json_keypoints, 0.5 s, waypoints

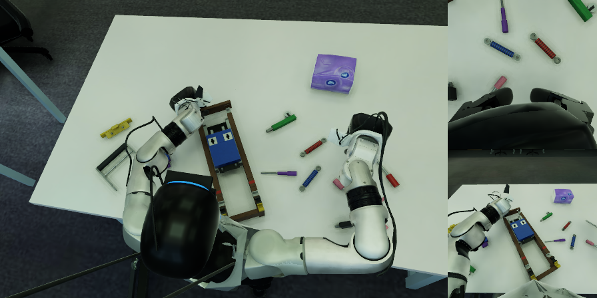R 313 -290 141, 0 29 -96, 100 -2 -1, 21, tips -28 72 128, -28 100 122, -56 44 53. L 433 132 42, 23 -45 -86, 89 45 0, 9, tips 21 75 120, 26 95 121, 53 40 49. Camera -98 -164 902, 42 21 -88, 20 -97 -14
{"right": {"points": [313.8, -323.8, 256.1, 293.1, -289.2, 141.2, 333.6, -289.9, 140.9], "thumb": [-28.1, 72.2, 127.6], "index": [-27.8, 100.2, 122.3], "middle": [-56.1, 43.9, 53.2]}, "left": {"points": [405.9, 185.6, 145.7, 446.2, 138.3, 42.0, 420.1, 125.1, 42.0], "thumb": [20.7, 74.8, 119.9], "index": [26.0, 95.4, 121.5], "middle": [52.7, 40.3, 48.7]}}

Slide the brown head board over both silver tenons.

{"right": {"points": [313.7, -323.9, 256.1, 289.5, -289.2, 141.3, 337.3, -290.0, 140.9], "thumb": [-28.1, 72.5, 127.5], "index": [-27.6, 99.7, 122.2]}, "left": {"points": [402.2, 183.5, 143.3, 438.1, 133.9, 39.6, 420.3, 124.8, 39.7], "index": [26.0, 95.6, 121.5]}}
